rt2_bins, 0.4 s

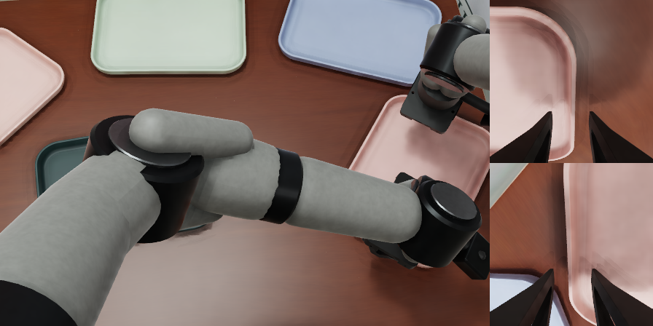R 499 -277 23, 30 -17 -94, -77 54 -34, 32. L 299 -171 28, 7 12 -99, -83 56 1, 32. Camera 13 32 837, 45 -4 -89, -8 -100 0

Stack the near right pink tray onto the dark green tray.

0 129 127 125 128 128 128 162 129 129 123 128 128 128 165
